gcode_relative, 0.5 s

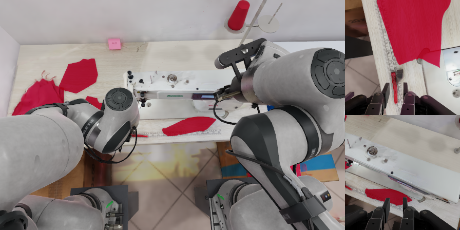R 330 -188 365, 36 12 -92, 36 -93 2, 25. L 295 133 87, 3 7 -100, 98 -20 1, 26. Camera 79 2 926, 31 -5 -95, -6 -100 4

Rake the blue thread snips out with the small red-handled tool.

T1 G91 G1 X-7.2 Y51.5 Z-18.8 A-0.5 B1.6 C8.3 S26.4
T2 G91 G1 X9.5 Y42.7 Z28.5 A-0.1 B1.2 C-4.5 S26.4
